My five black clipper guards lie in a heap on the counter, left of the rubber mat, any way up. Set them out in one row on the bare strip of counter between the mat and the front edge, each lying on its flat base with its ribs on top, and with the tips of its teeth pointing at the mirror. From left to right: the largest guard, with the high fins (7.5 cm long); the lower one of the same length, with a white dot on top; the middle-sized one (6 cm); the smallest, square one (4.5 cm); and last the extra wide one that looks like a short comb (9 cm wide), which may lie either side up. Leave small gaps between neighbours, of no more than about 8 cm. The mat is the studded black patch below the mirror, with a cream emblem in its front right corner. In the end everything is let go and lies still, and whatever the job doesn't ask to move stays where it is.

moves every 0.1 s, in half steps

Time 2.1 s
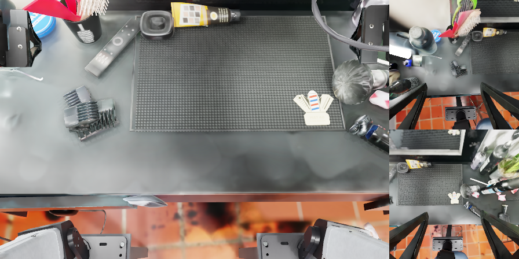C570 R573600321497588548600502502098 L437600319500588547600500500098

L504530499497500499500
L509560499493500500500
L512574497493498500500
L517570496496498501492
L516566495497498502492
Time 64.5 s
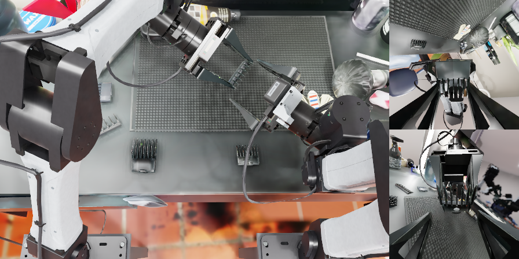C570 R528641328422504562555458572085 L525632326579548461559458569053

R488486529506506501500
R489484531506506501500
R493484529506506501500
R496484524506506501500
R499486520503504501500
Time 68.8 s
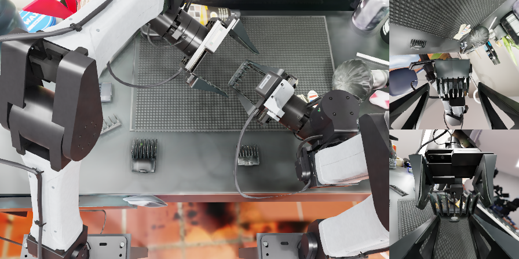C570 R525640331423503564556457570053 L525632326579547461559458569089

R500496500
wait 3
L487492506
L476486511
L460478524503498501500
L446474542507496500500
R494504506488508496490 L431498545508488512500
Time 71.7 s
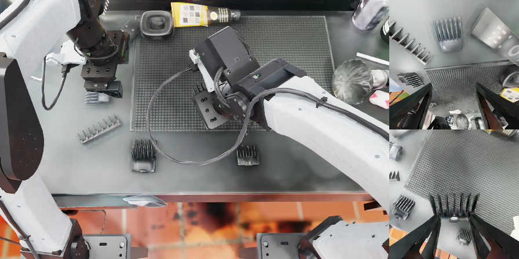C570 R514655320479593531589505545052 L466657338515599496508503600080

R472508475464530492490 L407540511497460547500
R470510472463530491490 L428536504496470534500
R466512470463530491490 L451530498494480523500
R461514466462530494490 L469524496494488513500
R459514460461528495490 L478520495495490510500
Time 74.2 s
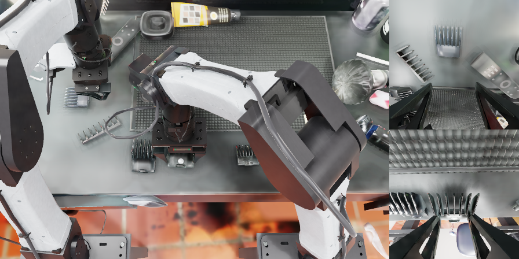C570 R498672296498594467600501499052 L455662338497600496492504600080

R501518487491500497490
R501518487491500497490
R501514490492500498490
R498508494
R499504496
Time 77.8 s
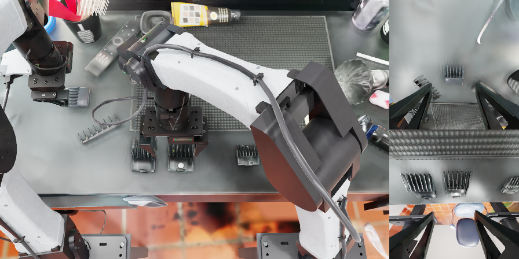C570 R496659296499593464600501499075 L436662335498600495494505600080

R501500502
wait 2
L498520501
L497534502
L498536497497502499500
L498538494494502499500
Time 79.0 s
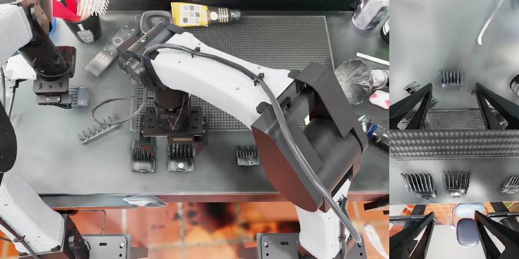C570 R496659296499593464600501499075 L436667336498600499495501600080

L499544491490500499500
L499544491490500499500
L498540489490500499500
L499534491490500499500
L500530488490500499500
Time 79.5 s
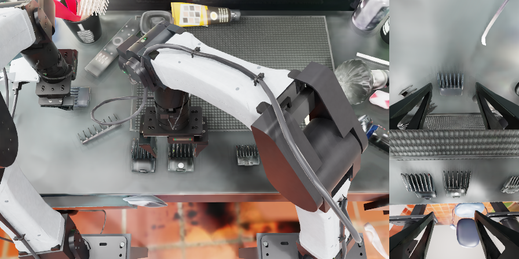C570 R496659296499593464600501499075 L436670336498600499495501600080

L499528491493500500500
L499526491493500500500
L499526491493500500500
L500520493493500500500
L498514494
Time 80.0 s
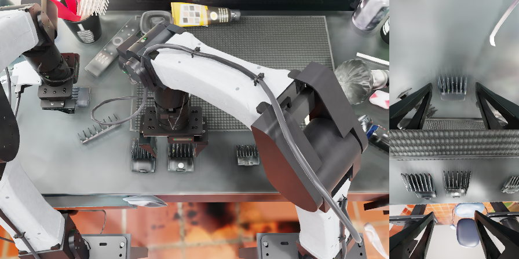C570 R496659296499593464600501499075 L436673335498600496495504600080

L499506498
hold
hold
L500500500500500500460
L500500500500500500460
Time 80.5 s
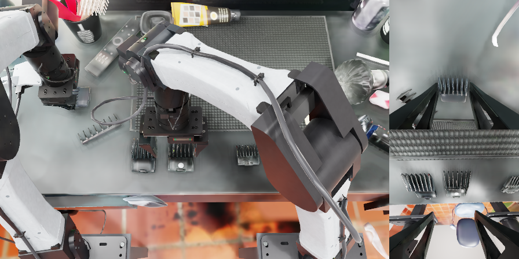C570 R496659296499593464600501499075 L436673335498600495495505600052

L500500500500500500480
L500500500500500500491
L500500500500500500491
L500500500500500500491
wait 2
L499492503
L499484506
L497470514
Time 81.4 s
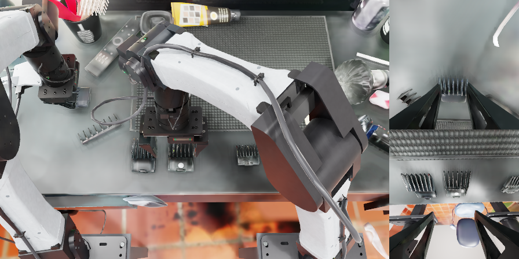C570 R496659296499593464600501499075 L436673334498600494495506600047

L497456521
L495432532507500500490
L496414531508500502490
L496432527510500501490
L496452527513500501490
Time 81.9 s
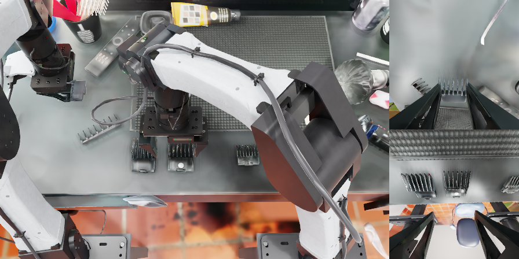C570 R496659296499593464600501499075 L436665335498600491495509599047

L497464521513500501490
L497464521513500501490
L497464521513500501490
L497464521513500501490
L497468517510500501490
L498476511507500500490
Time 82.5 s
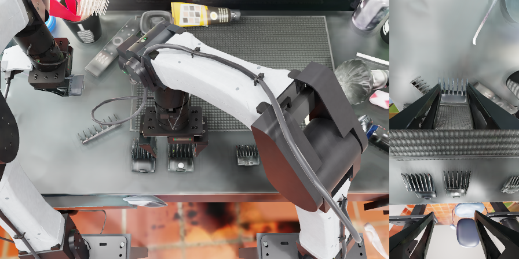C570 R496659296499593464600501499075 L435662337498600494496505600047

L499488506
hold
hold
hold
L518492498510504489490
L536484496519508478490
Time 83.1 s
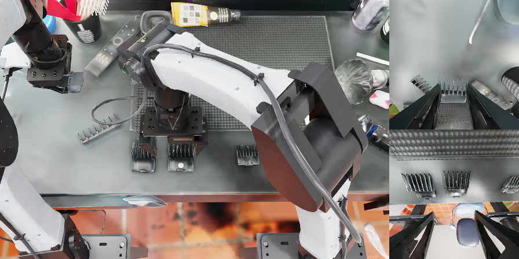C570 R496659296499593464600501499075 L436660338499600499497501600047

R497492509499508513500 L552480488525512469490
R492482517498516525500 L561486479524514463490
R491472523496524538500 L566494476521514460490
R486458523495528544500 L568496477521516460490
R484450520493528548500 L571496477521516460490
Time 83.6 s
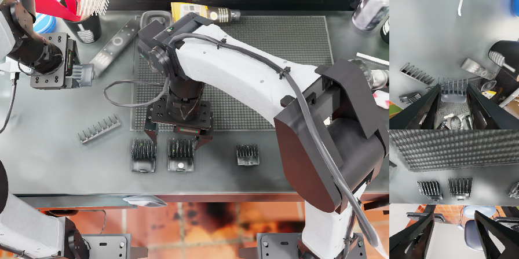C570 R495657301479591465598517486075 L445653337518596520502479598047

R482452519493526548500 L571494477522516457490
R483454518491526549500 L570494476522518457490
R483452518491526549500 L570492476522518457490
R486450519491528549500 L573490476522518457490
R487448520490528550500 L572490475522518457490
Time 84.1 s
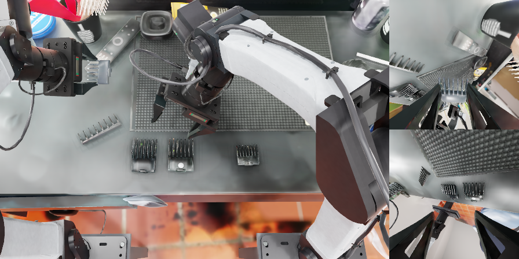C570 R493652308448580472584544469075 L455648336541583538504457590047

R489448524490528550500 L573490473521518455490
R489448524490526550500 L572490472519518456490
R494448523488526551500 L574490471518518455490
R495446522488526551500 L575490468518518455490
R499444524487526549500 L575490465515520454490
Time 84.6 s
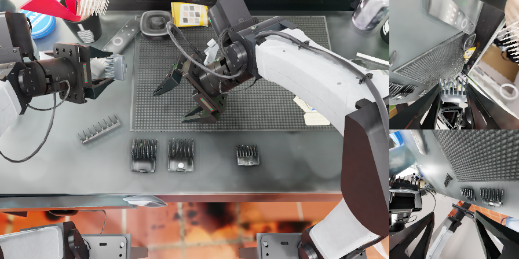C570 R492646317421560485559567455075 L464643336561561551500436577047

R503444522484524549500 L576492462513520454490
R506444524484524549500 L580492462511522455490
R511446524482524550500 L580494457508524454490
R508450519480520546500 L577496457506524455490
R503456512475518542500 L573498455504524455490
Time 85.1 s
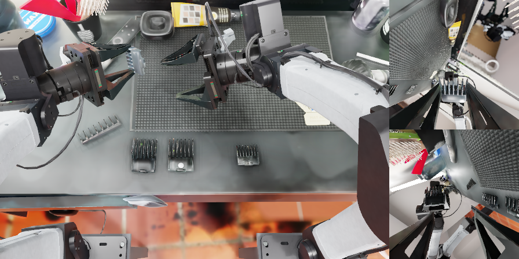C570 R493638327405532503526583451075 L476635336577530557491418556047

R488470503473512532505 L555514457491520465490
R478484495471508521505 L536536460475514476490
R480494492472504511500 L522544469471510485490
R478508488476500504500 L520536475477508491490
R476516489481498500500 L518534476482508495490
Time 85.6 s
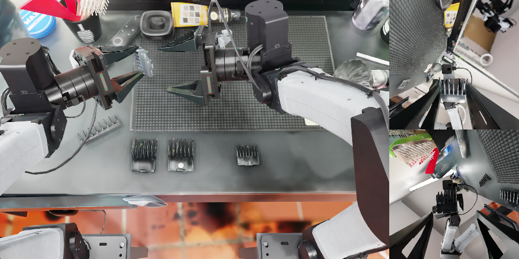C570 R490633328402519506513581443080 L479634333582522553485420558047

R475518495488498500500 L516534477485508495490
R477520498492500498500 L512530482488506496490
R478518500494500499500 L508520490492504498490
R478516500 L504506495
R478516503
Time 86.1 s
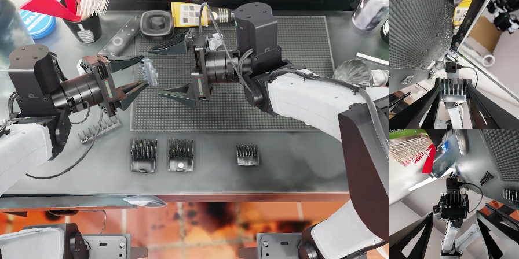C570 R486634328402519505513580441080 L481638331584524549485424563047

R485516503
R489512502
R493508504
R492506503
R492506503
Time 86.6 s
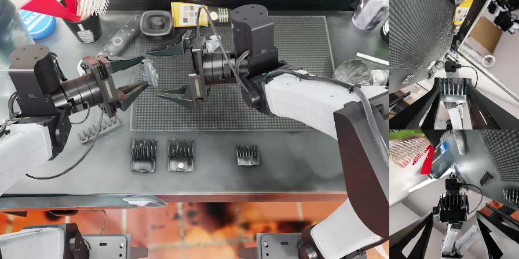C570 R485635328402519505513579440080 L481638331584524549485424564047

R492506503
R495504503
R498500504
R498496504
R497496502
R498496504
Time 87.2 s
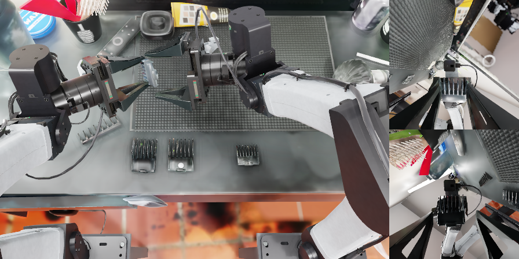C570 R484637328402520505513578439080 L481638331584524549485424563047

R499496503
R499496503
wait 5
R499492498
R496486498
R498486497
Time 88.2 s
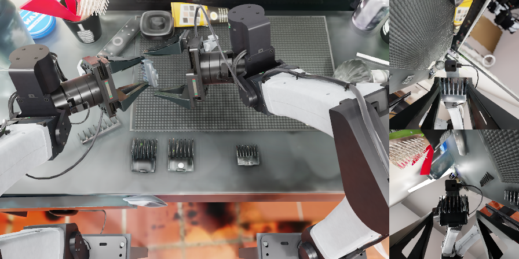C570 R484636328402520505513579440080 L481638331584524549485424563047

R498488497
R499490496
R499488496
R499490496
R499490496
R501488497
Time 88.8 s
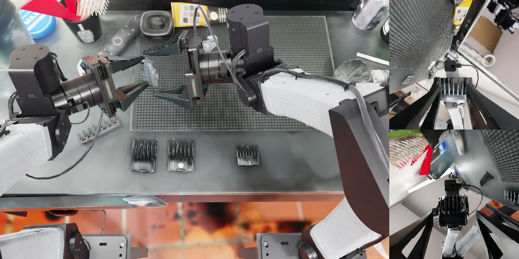C570 R484636328402520504513578439080 L481638331584524549485424563047

R501488497
R501488497
R501490497
R500496500
hold
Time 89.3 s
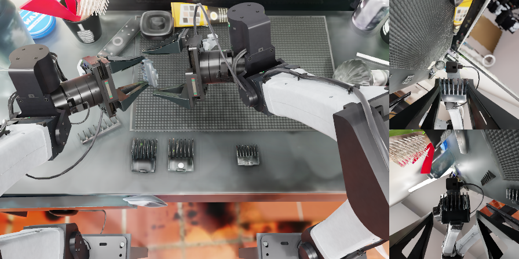C570 R484634328402520505513579440080 L481638331584524549485424563047

hold
hold
R500502500499500498460
R500502500499500498460
R500500500500500500478
R499496503503500501490
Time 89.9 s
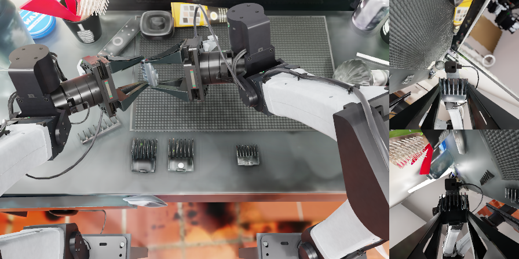C570 R484635327402520504513578439047 L481638331584524549485424563047

R499498503503500501491
R499498503503500501491
R499498503
R500498500
R501498502
hold
L500500500500500500538
L500500500500500500538
L500500500500500500521
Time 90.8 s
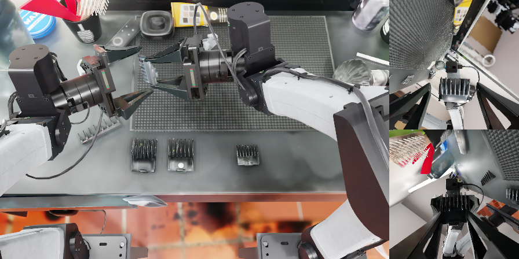C570 R484634328402520505513579440047 L481638331584524549485424563084

hold
hold
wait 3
L488498493
L478496485
L463490476
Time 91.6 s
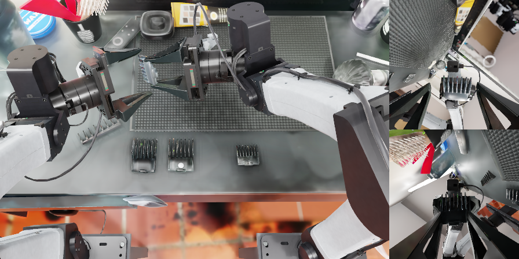C570 R484634328402520505513579440047 L480638329584526549485425565084

L447486470504502502500
R507512486507500486490 L453494469503508512500
R514520474516500473490 L466494474510514522500
R516516473533500466490 L478494488521520536500
R514512477545498466490 L480502494525522546500
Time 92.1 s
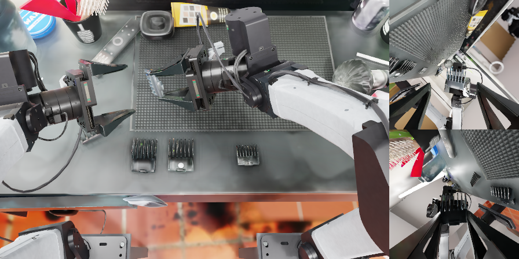C570 R487638322406534505525577441047 L474639321583539540495433574084

R515518478547496462490 L479512501524522551500
R518526481545498459490 L477524505521520553500
R521528481544498457490 L474534505513518553500
R526530481542498458490 L477540501508518552500
R530536480538500456490 L476540499502518551500
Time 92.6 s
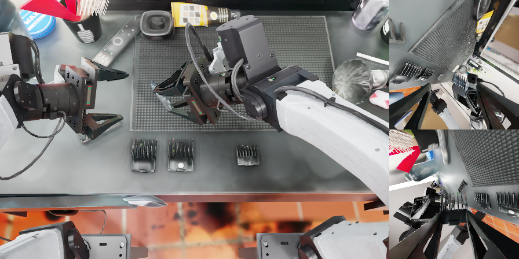C570 R490640316417554513546580461047 L470642319572561532525433570084

R535546477534500454490 L474540500501516549500
R538552475532502450490 L471542500500516550500
R541552478532502450490 L469542496497516550500
R543552479532502450490 L466542496495516551500
R547552481530504451490 L463542498495514551500
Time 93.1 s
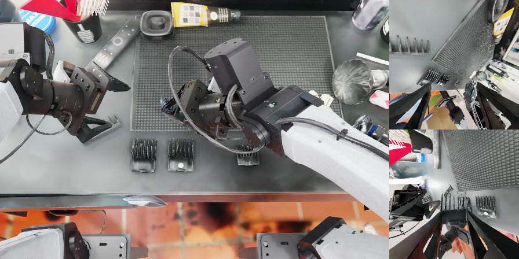C570 R495645310434571525567571479047 L467648317554581523552446567084

R551552479529504450490 L460540497495514551500
R552550480529504450490 L459540496492514550500
R553548482531506449490 L459540496492512550500
R556548483531506449490 L457540497493512552500
R558548483531508449490 L453538495493512552506
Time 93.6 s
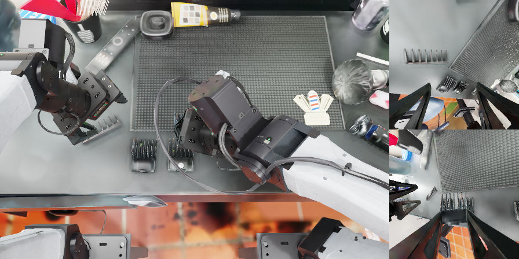C570 R502651304454580539585552493047 L462654314530594515572467562085

R559546485531508449490 L452538496491512552506
R561544487531508449490 L449540495490512554508
R562542488533508448490 L447542496491514556505
R563540487535508448490 L450544497492512550506
R565540486537510447490 L455548496492508543500
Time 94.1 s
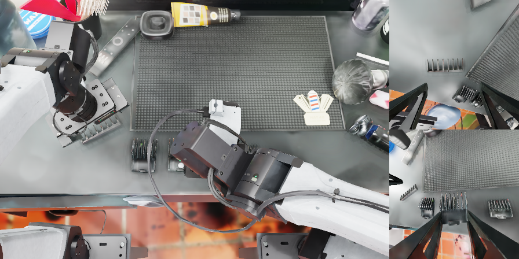C570 R509657299477581554596526503046 L456660314503599510583492554097

R562544488533510452490 L463560498494504530500
R558546493532512458490 L471574493492502520500
R551556498523514466490 L476564482488500515500
R542554501520514475490 L482546476488500510500
R534542504513512484490 L487528480491500508500
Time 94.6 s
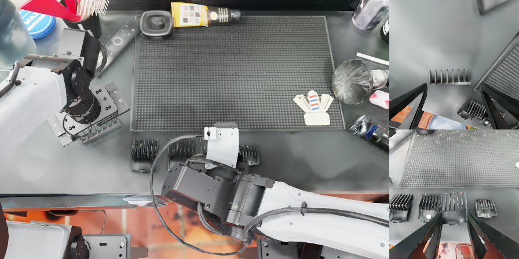C570 R514665297493575565600506504046 L453667316494599511585499553097

R528538503510510489490 L488524482490500507500
R524538501506508491490 L490524480492500505500
R523540499503506491490 L490524480492500505500
R525538498503506491490 L492520484493500504500
R523536499503506491490 L495512492
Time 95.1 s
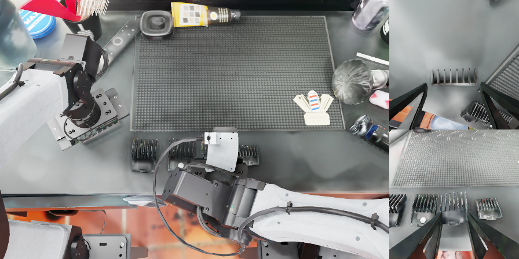C570 R515669297494574567600506503046 L452669313492599508585503553097

R525536498502506489490 L496506498
R524536496501506490490
R524530496502506492490
R524524496502506492490
R524522496502506492490
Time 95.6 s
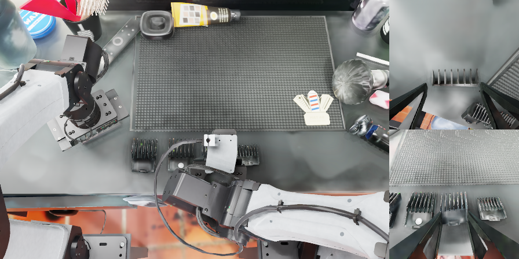C570 R515671297495574567600505503046 L452669313492599507585503553097

R522520497502506492490
R522518497503506493490
R522518497503506493490
R519514497501504494490
R512506500
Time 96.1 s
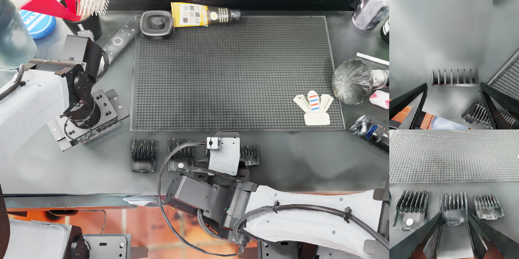C570 R518674297498574568600502501046 L452669313492599507585503553097

R504502499
hold
hold
hold
hold
hold
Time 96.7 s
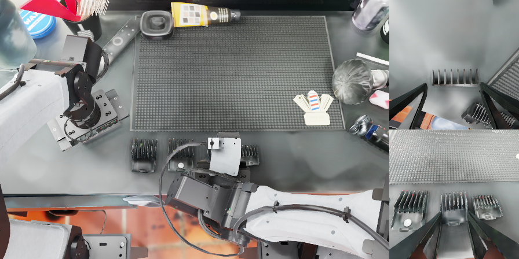C570 R518674297499573568600502500046 L452670313492599507585503553097

R500500500500500500524 L504498499492498495500
R500500500500500500524 L506498501485498491500
R500500500500500500515 L510498508489498490500
L509494521500498493500
R497492502 L504496517503498493500
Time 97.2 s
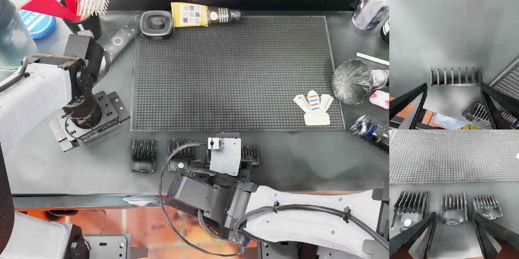C570 R518674297499573568600501500069 L453671312493600500585505552097

R494484506 L503500512
R489466509 L503502512
R481448515 L503506512
R472434516504500509500 L502506511
R472436516505500511500 L500506507
